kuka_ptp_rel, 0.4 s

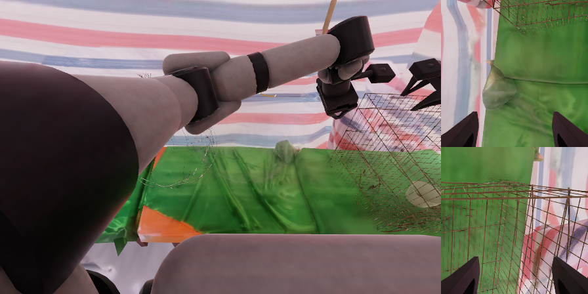R joints -43 82 -22 -80 7 -21 -80, 514 -482 465, 26 20 -95, 96 5 28, 53. L joints -66 -11 -56 -84 16 66 -36, 501 -267 445, 26 -48 -84, -96 -3 -28, 54. Torso joints 360. Base. Camera 64 62 735, 69 0 -72, 0 -100 1

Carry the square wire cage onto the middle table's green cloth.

R: GRIP(53.3)
L: GRIP(53.9)
SET_base({forward -5.3, left -18.8, turn_left -0.83})
